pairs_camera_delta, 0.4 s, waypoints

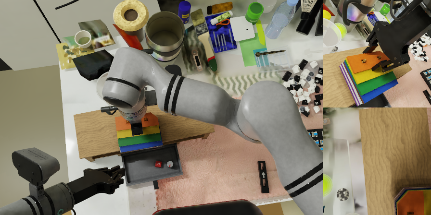R -60 31 862, -1 22 98, 14 97 -22, 34. L -97 142 785, 65 -21 73, 76 21 -62, 11. Camera 989, 0 -27 -96

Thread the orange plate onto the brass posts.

R: position x=+0 y=+1 z=+0 rotation rx=-0.1 ry=+0.0 rz=-0.1 grip=+15 | L: rotation rx=+0.0 ry=+0.1 rz=+0.0 grip=-1
